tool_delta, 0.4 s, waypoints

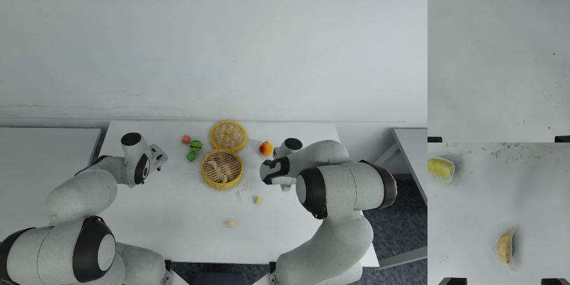R 298 1089 541, 0 100 0, -9 0 100, 51. L -302 973 493, 0 100 0, 71 0 71, 78. Camera 1185, -2 83 56, 100 2 0

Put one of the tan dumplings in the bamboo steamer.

R505502552500500500502 L500500500500500500500
